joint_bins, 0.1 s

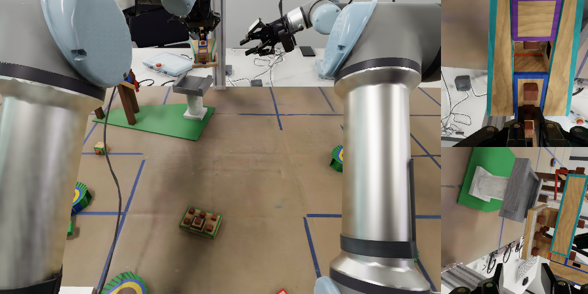R joints 84 -38 46 -97 -29 166, 860 -107 249, 9 87 -49, -17 50 85, 43. L joints -105 -133 -49 -58 98 162, 848 48 294, 50 -1 -86, -7 100 -5, 13. Camera -67 -31 587, 74 2 -67, 2 -100 -1

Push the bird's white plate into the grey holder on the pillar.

128 128 128 128 128 128 128 129 126 129 129 126 134 1
